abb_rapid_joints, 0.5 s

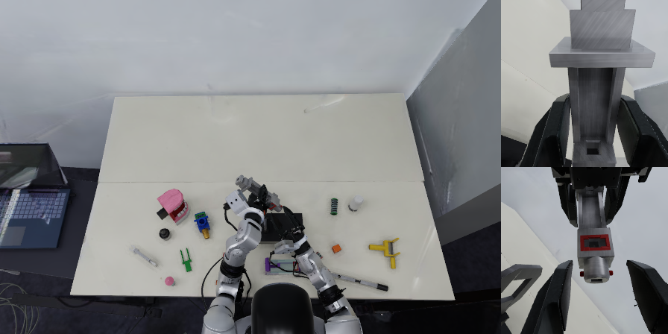R joints -12 -14 22 -2 -34 -18 -10, 332 -24 163, 79 53 33, 14 -66 74, 45. L joints -43 1 -4 -18 -77 32 70, 391 34 198, 92 -19 -34, 14 -64 75, 34. Camera -9 57 1138, 45 0 -89, -2 -100 -1
T_ROB_R: MoveAbsJ [-12.0,-14.2,21.9,-1.9,-34.1,-18.3,-10.4], vmax, fine, tool0;
T_ROB_R: g_MoveTo 44.9;
T_ROB_L: MoveAbsJ [-42.9,0.9,-4.2,-18.0,-76.7,31.7,70.1], vmax, fine, tool0;
T_ROB_L: g_MoveTo 33.9;

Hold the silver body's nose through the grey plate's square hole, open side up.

T_ROB_R: MoveAbsJ [-13.2,-13.6,22.1,-1.3,-36.0,-17.2,-11.3], vmax, fine, tool0;
T_ROB_R: g_MoveTo 46.0;
T_ROB_L: MoveAbsJ [-42.9,-1.0,-4.4,-18.0,-74.8,33.6,69.2], vmax, fine, tool0;
T_ROB_L: g_MoveTo 0.0;
